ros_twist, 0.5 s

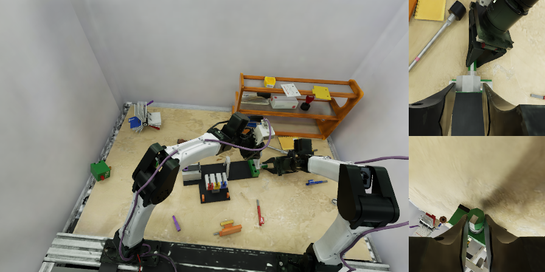R 393 -208 27, 43 34 -83, -84 -18 -51, 21. L 381 -138 144, 18 -85 -50, -98 -21 0, 34. Camera -83 53 819, 62 4 -79, 8 -100 2

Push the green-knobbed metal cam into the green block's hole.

right_twist: {linear: {x: -0.006, y: 0.026, z: -0.001}, angular: {x: 0.01, y: -0.02, z: -0.01}}
right_gripper: {position: 0.005}
left_twist: {linear: {x: 0.000, y: 0.000, z: 0.000}, angular: {x: 0.00, y: 0.00, z: 0.00}}
left_gripper: {position: 0.016}
